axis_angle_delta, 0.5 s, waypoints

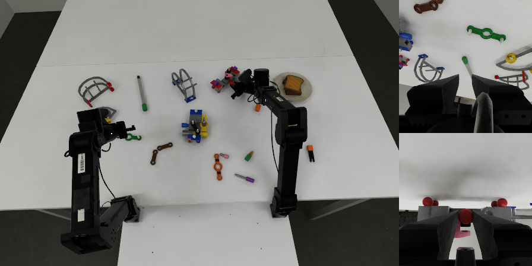R 586 -162 32, 64 58 -50, -68 73 -1, 20. L 271 305 173, 64 -14 -76, -2 98 -19, 21. Camera -170 9 908, 49 0 -87, -3 -100 -2

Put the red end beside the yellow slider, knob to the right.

right position: 0.1 -0.2 4.0; rotation: 0.21 0.60 -0.77 0.5; gripper: 0.0
left position: 0.0 0.0 0.0; rotation: 0.78 -0.44 -0.45 0.1
